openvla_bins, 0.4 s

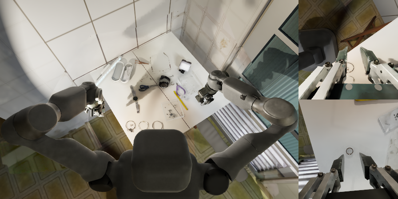R 351 16 1313, 1 39 92, -55 -77 33, 33. L -270 85 1182, 1 39 92, 12 -91 39, 26. Camera 1252, -1 -40 -92

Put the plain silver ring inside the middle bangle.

129 132 133 128 128 128 92 128 128 128 128 128 128 76
